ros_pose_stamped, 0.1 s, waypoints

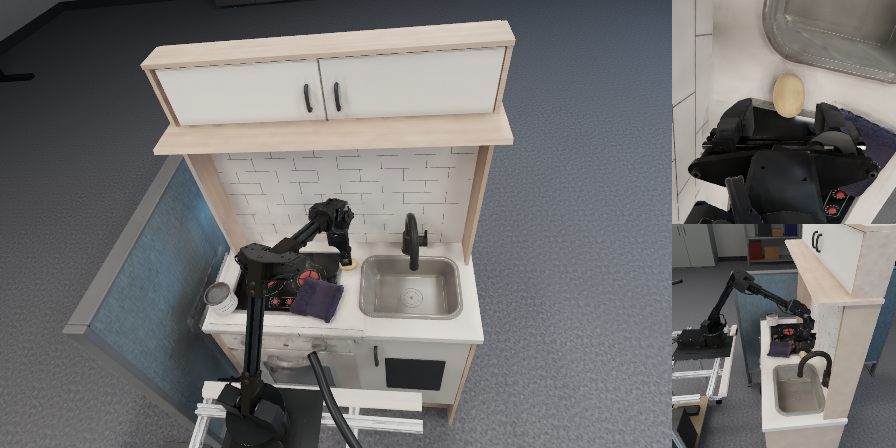R 398 -107 64, 2 1 -100, -97 -24 -2, 56. Camera -195 -256 829, 66 18 -73, 13 -98 -12
pose: {position: {x: 0.3981, y: -0.1072, z: 0.0638}, orientation: {x: -0.788, y: 0.616, z: -0.005, w: 0.010}}
gripper: {position: 0.0560}

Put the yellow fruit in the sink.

pose: {position: {x: 0.3965, y: -0.1071, z: 0.0630}, orientation: {x: -0.789, y: 0.614, z: -0.004, w: 0.009}}
